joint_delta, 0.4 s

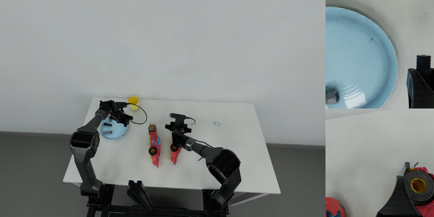R joints 45 102 -58 -66 38 101, 376 -103 132, 73 -9 -68, -14 -99 -2, 44. L joints -4 112 -80 -18 56 11, 403 222 86, 13 -23 -96, -12 -97 21, 14. Camera -134 -39 1023, 57 3 -82, 5 -100 -1

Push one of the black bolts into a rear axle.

R576431506512557382494 L464443521394563390486
